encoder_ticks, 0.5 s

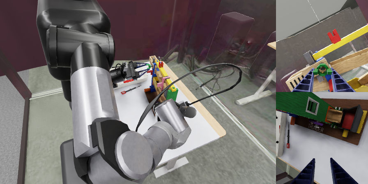R joints 8 -74 19 -119 -94 39 -86, 256 -220 172, 29 59 -75, 17 -80 -57, 29. L joints -1 26 -59 -79 -128 69 -26, 331 89 230, 90 -30 32, -12 -88 -46, 31. Camera -19 -605 821, 26 64 -72, 92 -38 0
2134,1201,2266,699,976,2490,1066,29,2033,2349,1371,1153,586,2829,1751,31

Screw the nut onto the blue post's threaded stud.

2134,1201,2266,699,976,2490,1066,29,2027,2346,1373,1155,588,2825,1751,25
